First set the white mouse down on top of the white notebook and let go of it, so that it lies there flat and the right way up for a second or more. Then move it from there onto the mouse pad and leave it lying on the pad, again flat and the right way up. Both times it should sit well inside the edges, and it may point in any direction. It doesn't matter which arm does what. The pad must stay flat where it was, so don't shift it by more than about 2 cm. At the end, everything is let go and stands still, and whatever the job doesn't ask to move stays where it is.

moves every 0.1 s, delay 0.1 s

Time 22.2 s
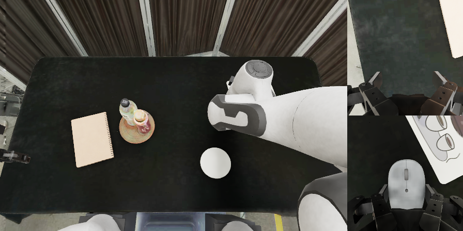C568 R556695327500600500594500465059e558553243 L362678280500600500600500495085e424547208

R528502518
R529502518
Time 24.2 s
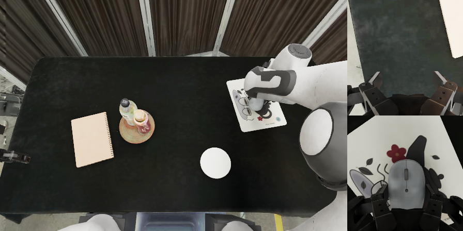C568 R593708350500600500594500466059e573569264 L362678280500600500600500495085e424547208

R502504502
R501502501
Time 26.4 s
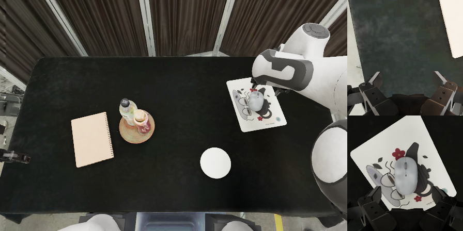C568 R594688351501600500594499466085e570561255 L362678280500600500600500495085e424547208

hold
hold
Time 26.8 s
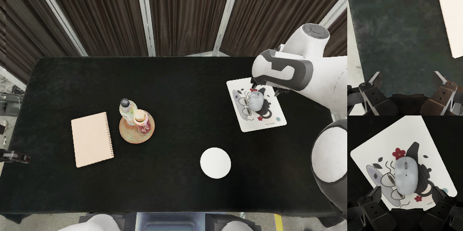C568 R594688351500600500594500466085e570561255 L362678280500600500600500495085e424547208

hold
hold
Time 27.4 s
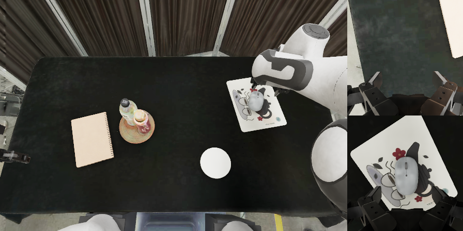C568 R594688351500600500594500466085e570561255 L362678280500600500600500495085e424547208

hold
hold
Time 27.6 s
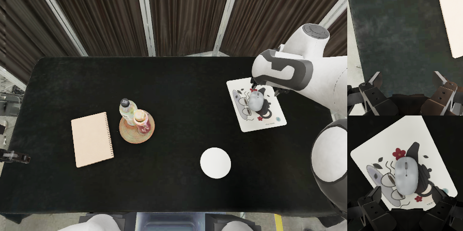C568 R594688351500600500594500466085e570561255 L362678280500600500600500495085e424547208

hold
hold
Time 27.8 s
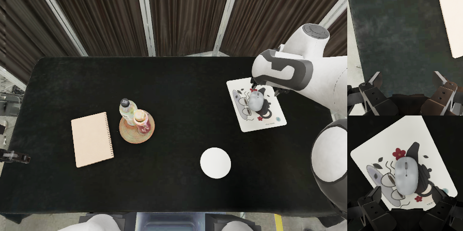C568 R594688351500600500594500466085e570561255 L362678280500600500600500495085e424547208

hold
hold
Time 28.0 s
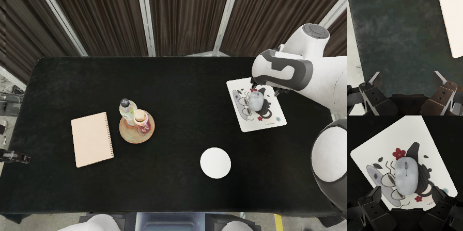C568 R594688351500600500594500466085e570561255 L362678280500600500600500495085e424547208

done
